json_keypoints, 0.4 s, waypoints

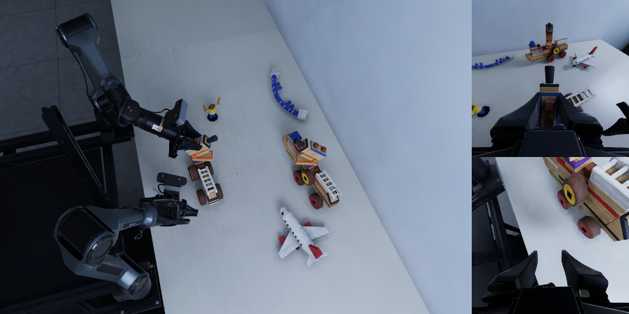R 131 -92 77, 2 54 -84, 90 -38 -22, 45. L 250 34 185, 78 -27 -56, -32 -95 2, 31. Camera 180 -662 1129, 15 54 -83, 97 -26 0
{"right": {"points": [128.4, -156.7, 178.4, 101.8, -79.8, 84.4, 159.9, -104.7, 69.9]}, "left": {"points": [155.5, 66.4, 252.0, 241.6, 9.4, 185.8, 257.7, 57.7, 184.7]}}

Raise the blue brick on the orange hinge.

{"right": {"points": [128.4, -156.7, 178.3, 101.3, -79.6, 84.5, 160.2, -104.8, 69.8]}, "left": {"points": [155.5, 66.4, 252.0, 238.8, 0.9, 186.0, 260.5, 66.2, 184.5]}}
